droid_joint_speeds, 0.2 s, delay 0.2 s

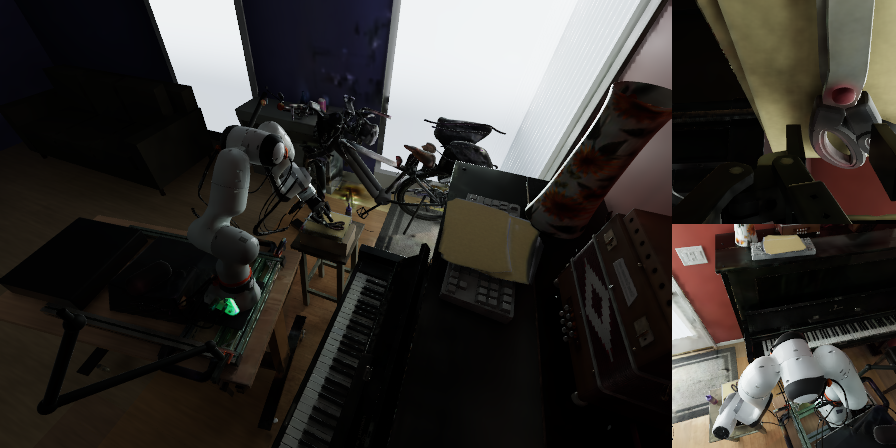R joints 79 30 0 -122 -59 128 142, 484 -231 57, -21 -63 -75, 96 -29 -2, 40. Camera -556 -518 1102, 69 17 -70, 23 -97 0

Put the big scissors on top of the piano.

[0.03, 0.00, -0.03, 0.00, 0.01, 0.01, 0.00, 0.55]
